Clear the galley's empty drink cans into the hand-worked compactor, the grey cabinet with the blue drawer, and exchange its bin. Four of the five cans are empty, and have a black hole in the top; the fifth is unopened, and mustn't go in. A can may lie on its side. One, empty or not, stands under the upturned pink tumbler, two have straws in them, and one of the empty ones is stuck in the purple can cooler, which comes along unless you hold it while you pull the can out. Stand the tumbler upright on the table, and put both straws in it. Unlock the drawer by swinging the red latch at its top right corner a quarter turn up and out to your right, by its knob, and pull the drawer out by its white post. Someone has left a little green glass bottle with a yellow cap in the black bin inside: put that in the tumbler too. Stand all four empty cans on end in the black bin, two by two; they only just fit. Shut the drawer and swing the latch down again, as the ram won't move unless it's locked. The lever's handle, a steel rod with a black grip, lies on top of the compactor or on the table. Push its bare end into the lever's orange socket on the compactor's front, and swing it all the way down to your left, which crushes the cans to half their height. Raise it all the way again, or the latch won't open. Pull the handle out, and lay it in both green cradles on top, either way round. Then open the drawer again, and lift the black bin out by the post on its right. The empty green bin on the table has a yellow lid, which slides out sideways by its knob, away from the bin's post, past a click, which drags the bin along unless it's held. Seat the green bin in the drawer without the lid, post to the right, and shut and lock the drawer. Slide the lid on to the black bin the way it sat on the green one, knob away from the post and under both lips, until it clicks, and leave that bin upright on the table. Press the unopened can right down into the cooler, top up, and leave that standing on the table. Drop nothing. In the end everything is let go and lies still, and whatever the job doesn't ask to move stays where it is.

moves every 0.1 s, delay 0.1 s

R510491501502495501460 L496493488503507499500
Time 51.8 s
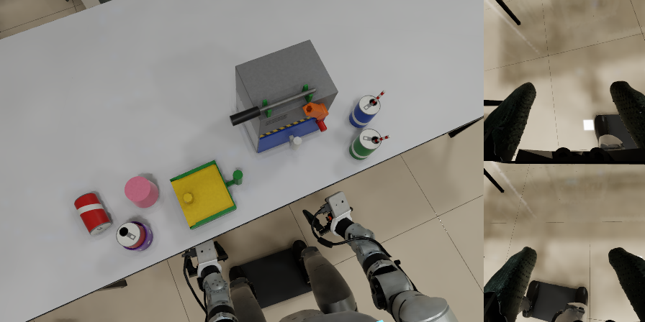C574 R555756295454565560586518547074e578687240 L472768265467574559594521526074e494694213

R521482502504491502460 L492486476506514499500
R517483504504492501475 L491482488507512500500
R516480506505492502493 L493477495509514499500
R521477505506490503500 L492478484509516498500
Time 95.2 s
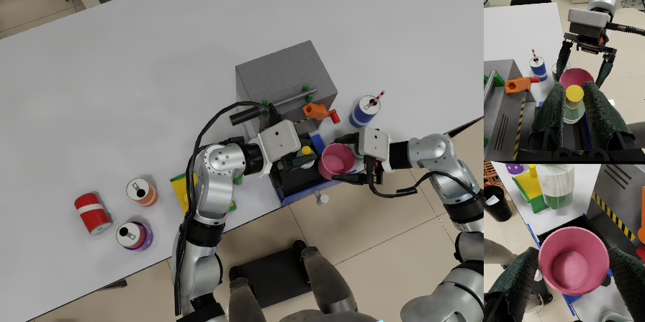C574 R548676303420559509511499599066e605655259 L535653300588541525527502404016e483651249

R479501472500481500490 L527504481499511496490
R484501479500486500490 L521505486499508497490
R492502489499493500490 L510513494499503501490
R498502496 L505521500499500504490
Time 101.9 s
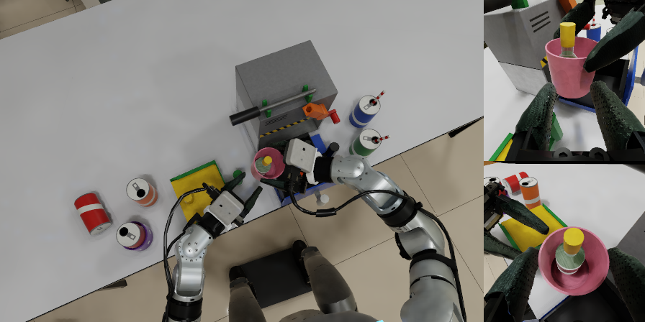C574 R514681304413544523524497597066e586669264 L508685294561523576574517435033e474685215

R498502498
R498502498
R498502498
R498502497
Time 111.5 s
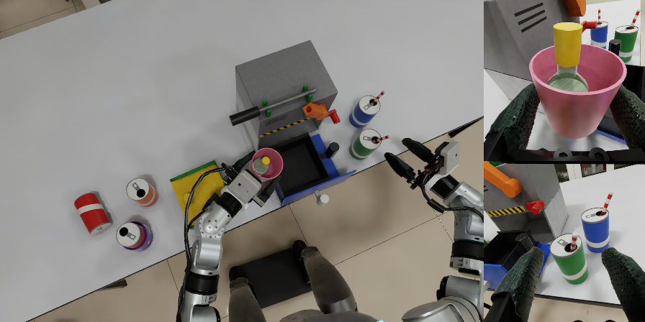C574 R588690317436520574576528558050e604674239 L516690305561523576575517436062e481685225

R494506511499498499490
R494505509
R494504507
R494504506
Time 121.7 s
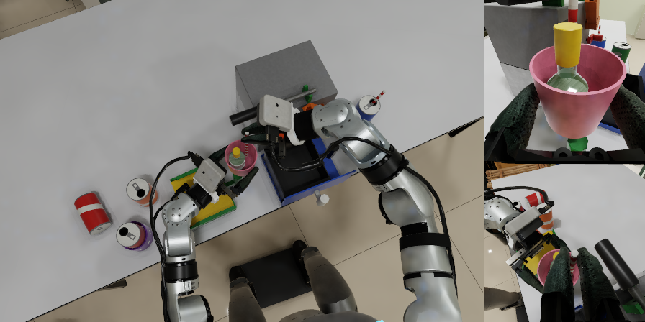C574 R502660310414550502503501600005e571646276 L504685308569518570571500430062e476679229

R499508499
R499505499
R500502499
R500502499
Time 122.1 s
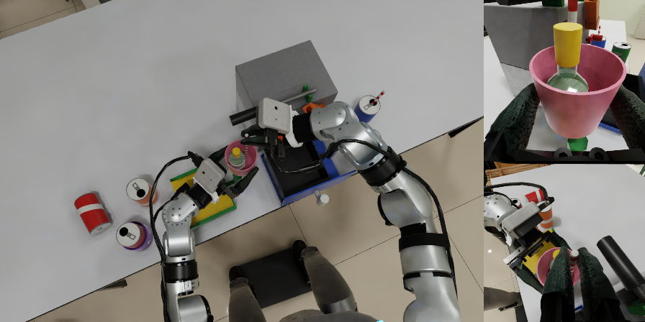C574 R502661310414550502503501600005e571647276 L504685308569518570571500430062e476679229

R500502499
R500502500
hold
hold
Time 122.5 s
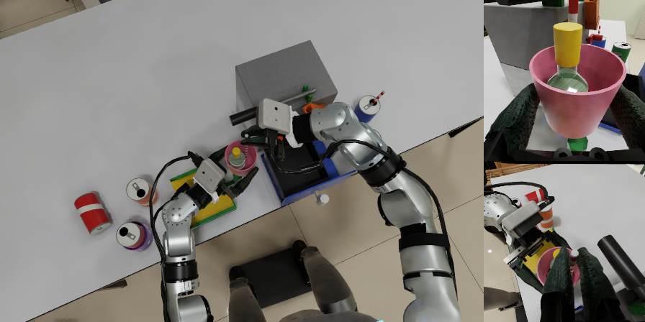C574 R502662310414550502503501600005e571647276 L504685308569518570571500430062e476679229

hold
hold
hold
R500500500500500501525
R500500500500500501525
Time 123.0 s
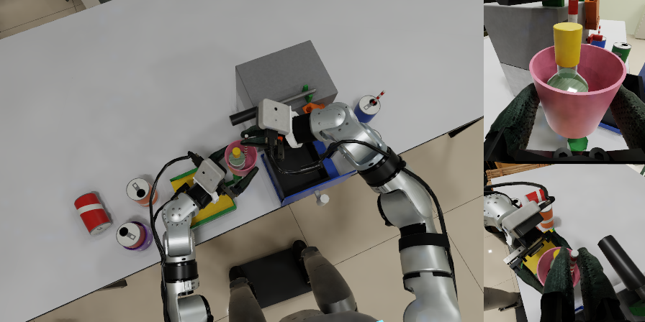C574 R502662310413550502503501600009e571647276 L504685308569518570571500430062e476679229

R500500500500500500517
hold
hold
hold
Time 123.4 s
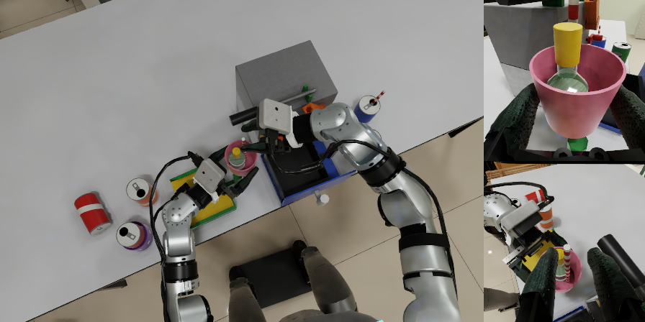C574 R502662310413550502503501600029e572647276 L504685308569518570571500430062e476679229

hold
R513492500
R526484500500502500500
R530481499
R532492500497508503500
R535503504496515504500
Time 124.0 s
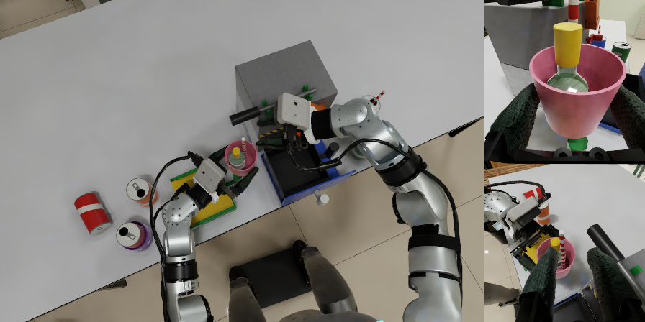C574 R511658311414550506507500600029e578646276 L504685308569518570571500430062e476679229

R526503503497513504500
R524500503499513504500
R530503507498516505500
R526504506498513504500
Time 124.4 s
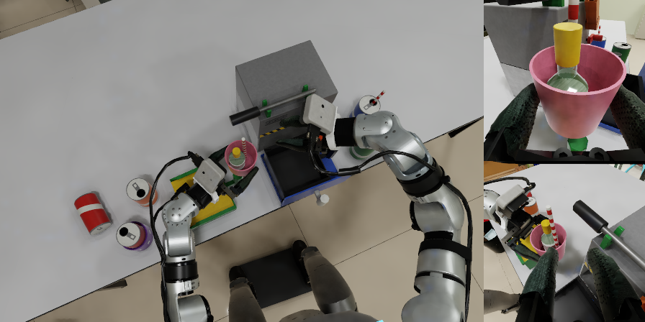C574 R521661313414548519524504597029e586651272 L504685308569518570571500430062e476679229

R527501506499514504500
R532504509499517504500
R527504507498514503500
R526503508499514503500
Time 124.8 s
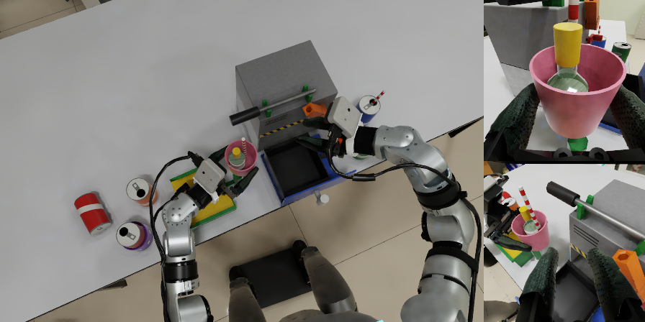C574 R532664315418546534542508591029e593657268 L504685308569518570571500430062e476679229

R532506511498518503500
R526507508498514502500
R525505509498514503500
R530509512497517503500
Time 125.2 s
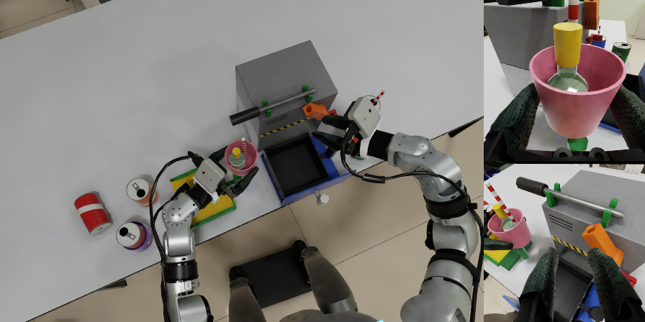C574 R541666319424544547557511582029e596661264 L504685308569518570571500430062e476679229

R537514515496522503500
R537513517496522503500
R536514517496522503500
R536516517496523503500
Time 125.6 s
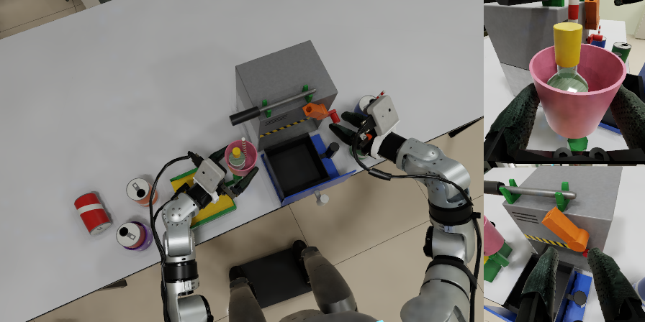C574 R552670324436544563575516565029e596665261 L504685308569518570571500430062e476679229

R536518517495523503500
R536518517496523502500
R536520517496523501500
R536521517496524501500
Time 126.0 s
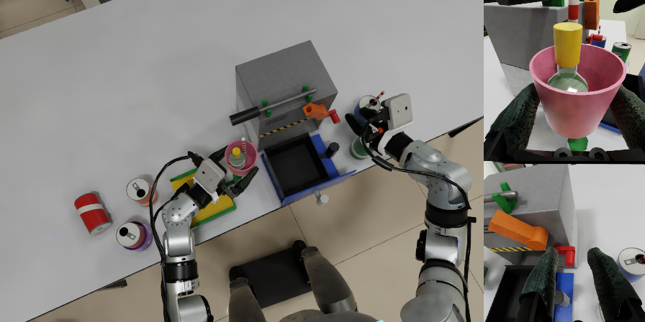C574 R563675330453544576588522542029e594670259 L504685308569518570571500430062e476679229

R535520517496524501500
R534520516496523501500
R523512511498515500500
R520511509498514500500
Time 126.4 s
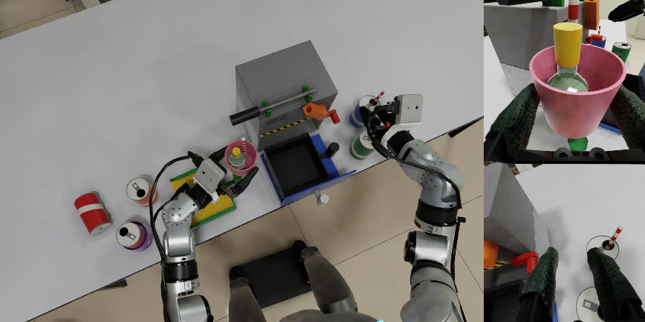C574 R573681336473547584595526515029e590673259 L504685308569518570571500430062e476679229

R519511509498514500500
R519512509498514500500
R514508506499509499500
R511507505499507499500
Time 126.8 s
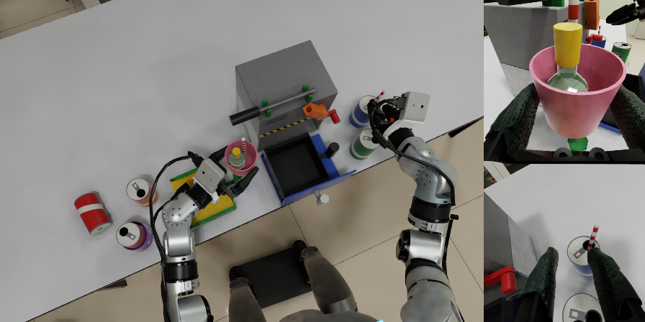C574 R579685339486549586596528499029e587674259 L504685308569518570571500430062e476679229

R509506505499506499500
R509506505499507499500
R508506504499506499500
R508505503499505499500
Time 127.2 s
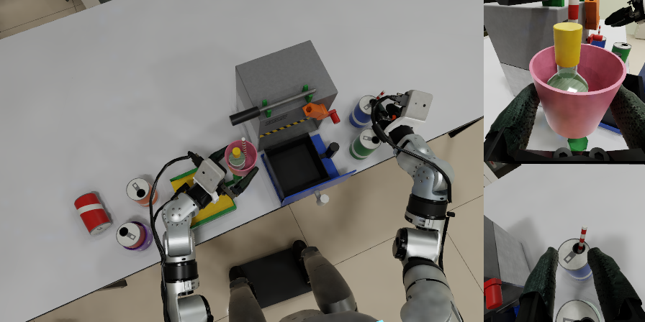C574 R582687341493550586595529491029e586674260 L504685308569518570571500430062e476679229

R508505503500505499500
R507505503500505499500
R505503503500504499500
R503501502
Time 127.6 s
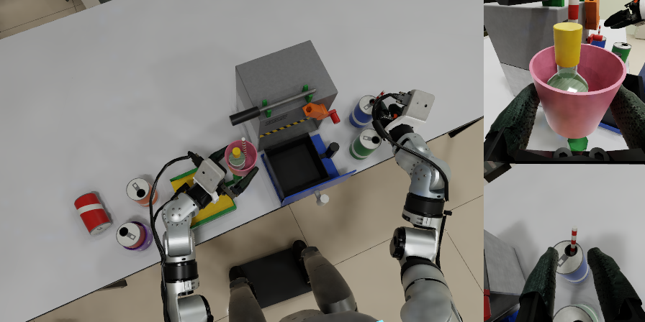C574 R585688342498551586594529484029e585674261 L504685308569518570571500430062e476679229

hold
hold
hold
hold
R499503507500500497500
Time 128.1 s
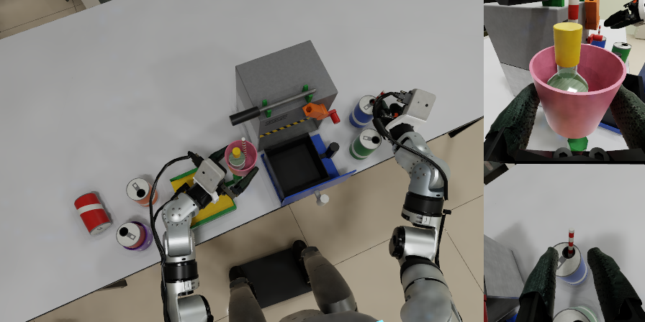C574 R585689343500551586594529483029e584673261 L504685308569518570571500430062e476679229

R500506513
R500508515500501498500
R502508513
R502506510
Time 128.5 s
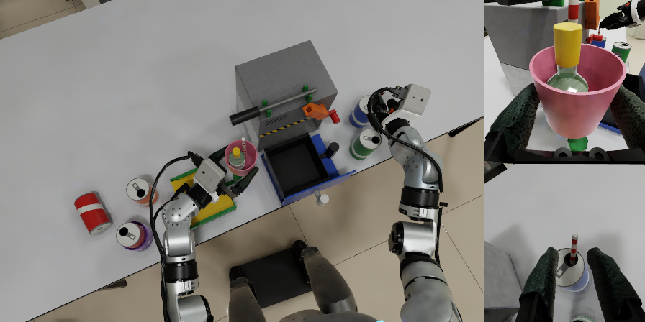C574 R585690347501551586594528482029e584672263 L504685308569518570571500430062e476679229

R502505509
R502504508
R502504508
R502503507
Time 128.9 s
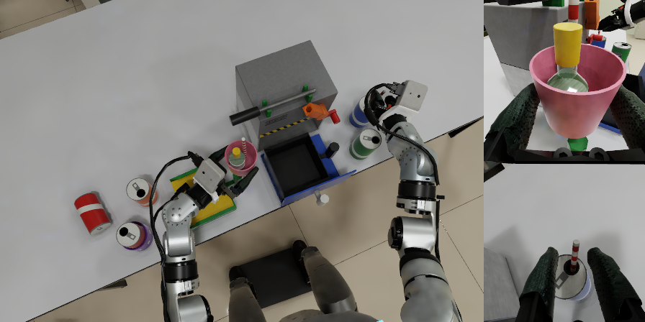C574 R585693350501551586594528482029e583669265 L504685308569518570571500430062e476679229

R502503506
R501501504
R501499502
R501498501
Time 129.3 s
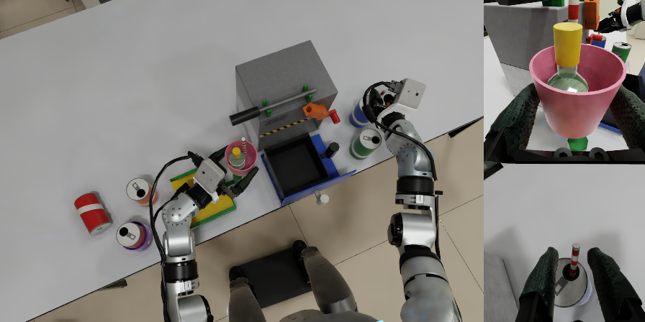C574 R585694351502551586594528482029e582668267 L504685308569518570571500430062e476679229

R501497501
R501497502
R501497501
R500498501
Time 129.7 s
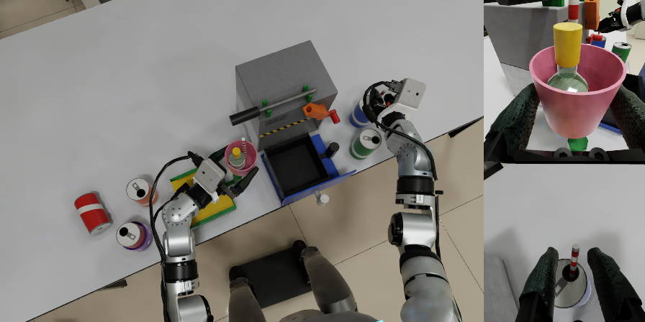C574 R585694351502551586595527482029e582668267 L504685308569518570571500430062e476679229

hold
hold
hold
R500499500500500500471
R500499500500500500471
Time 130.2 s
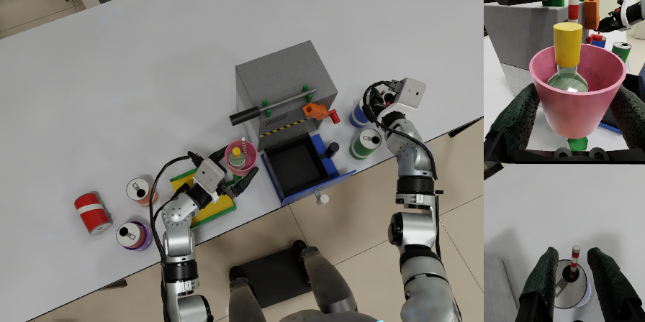C574 R585694351502551586595527482022e582667267 L504685308569518570571500430062e476679229

R500499500500500500485
hold
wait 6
R502484501503500495496
R503467502507500490496
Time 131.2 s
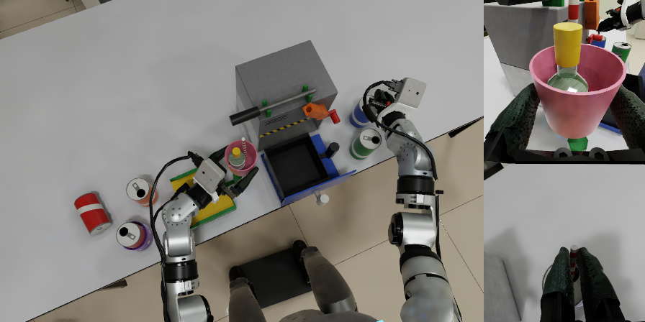C574 R585693352502550586595526482005e582667267 L504685308569518570571500430062e476679229

R502456501509499487496
R502457499509500486496
R500458496508500486496
R498458495508501486496
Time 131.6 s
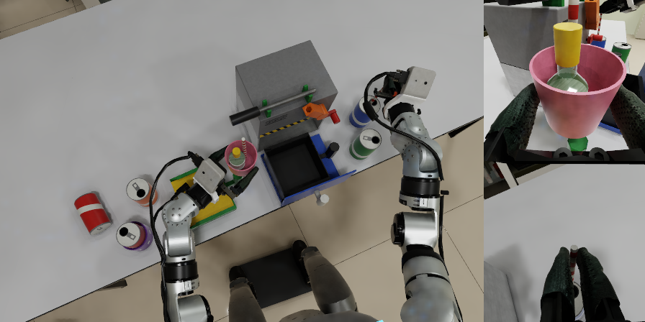C574 R586677353508539592598515485005e583667267 L504685308569518570571500430062e476679229

R490465490506495489496
R482472486505490492496
R475481482503483496496
R470490480501479499496
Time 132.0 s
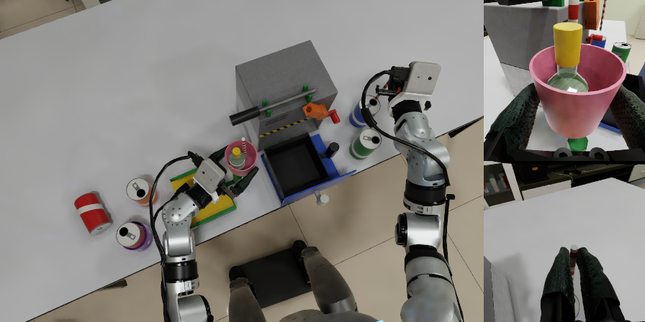C574 R582664349506530595600503493005e585666266 L504685308569518570571500430062e476679229

R470493479500478500496
R469493479500477501496
R470493478500478501496
R471494478499478501496
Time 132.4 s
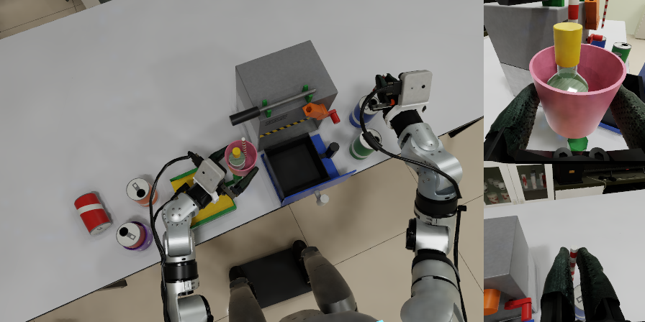C574 R571659342480528594598501520005e590667264 L504685308569518570571500430062e476679229

R471493478499478501496
R472493478499478501496
R471493477499478501496
R471493477498478501496
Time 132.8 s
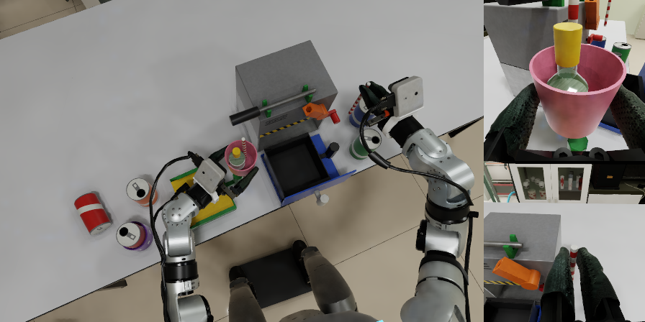C574 R560655335455527585589501546005e594665263 L504685308569518570571500430062e476679229

R472492476498478501496
R472490476498478502496
R471487475499478502496
R471486475498479502496
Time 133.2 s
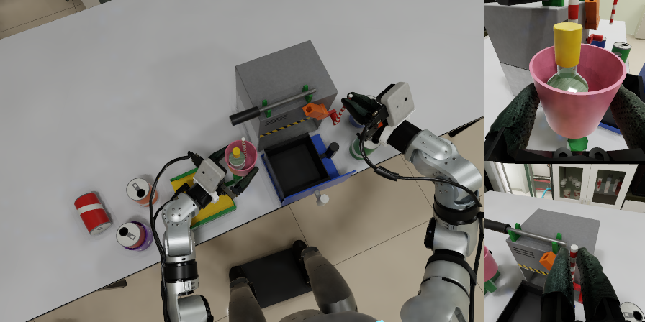C574 R549651326434528570573500569005e596661264 L504685308569518570571500430062e476679229

R482491484498486502496
R483491483498487502496
R481489481497485501496
R484489484498488501496
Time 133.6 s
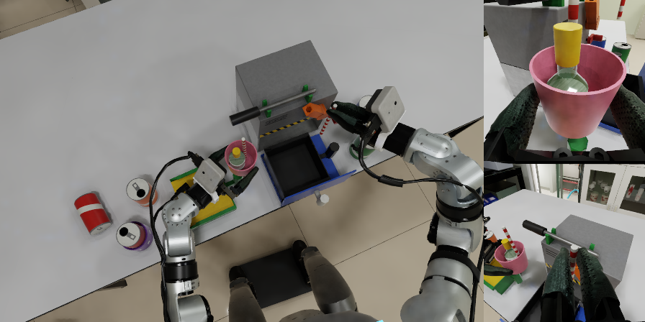C574 R540646319421527554556500583005e596657266 L504685308569518570571500430062e476679229

R483490485497487501496
R478489483497485502496
R481490486497487502496
R478493487497488502496
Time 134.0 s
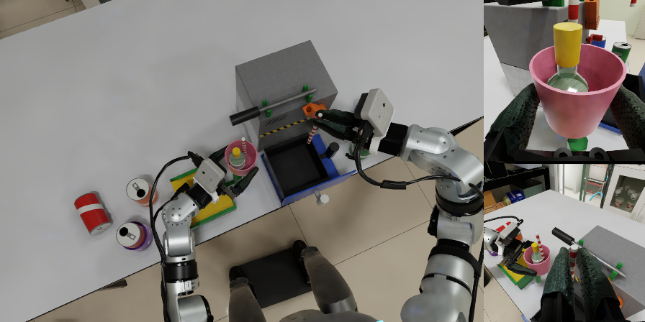C574 R532641312412528539540500592005e593652269 L504685308569518570571500430062e476679229

R472492487497487502496
R472492489498487502496
R470497493498488501496
R466500498499489501496
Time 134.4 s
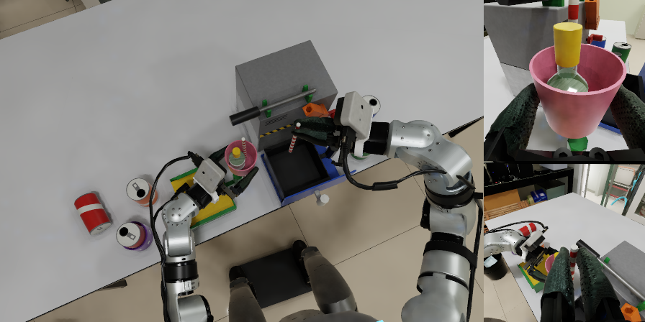C574 R522638306407528523524500597005e588649272 L504685308569518570571500430062e476679229

R464501499499489501495
R476502502499494501495
R481503504499496501496
R482502504500497502496
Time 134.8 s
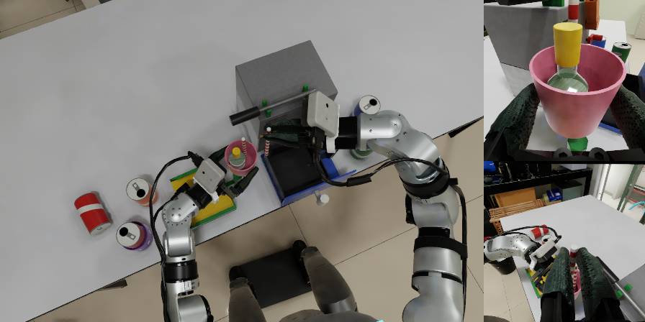C574 R511638304405529511511500599005e581647275 L504685308569518570571500430062e476679229

R481501505500497502495
R485501505500498502496
R488500505499498502495
R490499504
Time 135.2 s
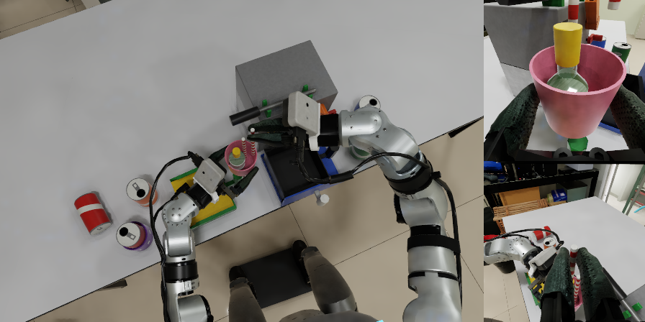C574 R504640304404529507506498600005e577646276 L504685308569518570571500430062e476679229

R491498504499499502495
R492499503
R492499503500499502495
R492498503499498502495
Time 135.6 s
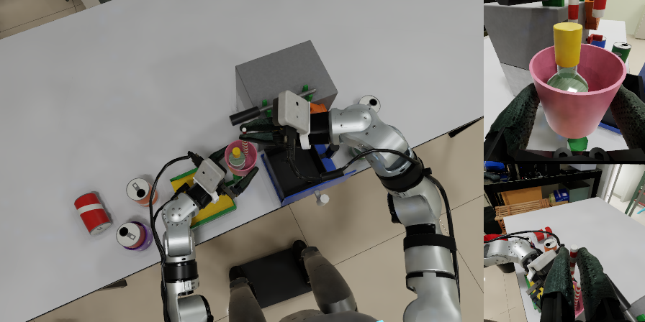C574 R501640305404529505504498600005e574646276 L504685308569518570571500430062e476679229

R495497503
R497497503
R499497502
R499497502
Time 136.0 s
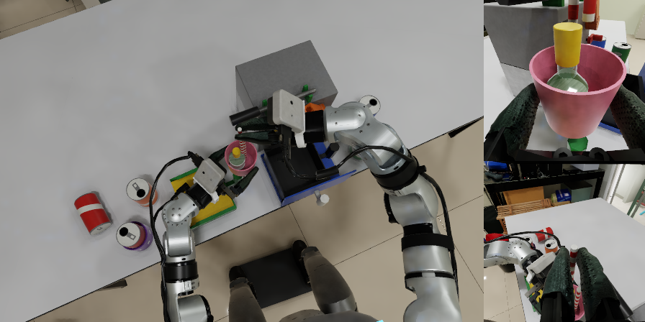C574 R500641305404529503503498600005e573645276 L504685308569518570571500430062e476679229

R499496502
R499497502
R500497501
R500497500
